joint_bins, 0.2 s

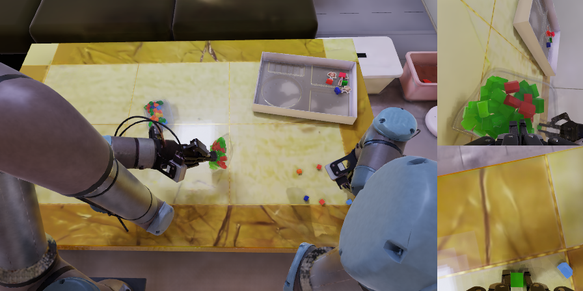R joints 63 -92 145 -144 -91 -104, 345 -332 19, 0 0 -100, -98 21 0, 15. L joints 62 -62 147 -224 -129 -241, 384 56 106, 21 -84 -50, 12 -49 87, 4. Camera 1 -1 857, 49 5 -87, 2 -100 -4

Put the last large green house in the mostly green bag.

132 111 120 154 129 131 1 128 128 128 128 128 128 0
